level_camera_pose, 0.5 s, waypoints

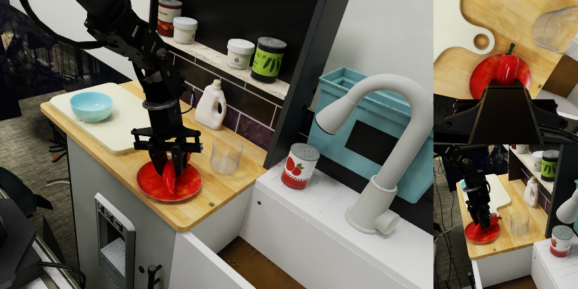R -18 302 379, 25 96 -10, 93 -27 -24, 21. Camera 331, 9 56 83, 99 -16 0
R496576345525596490593473476021

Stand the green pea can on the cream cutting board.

R500560349526597499590475464056
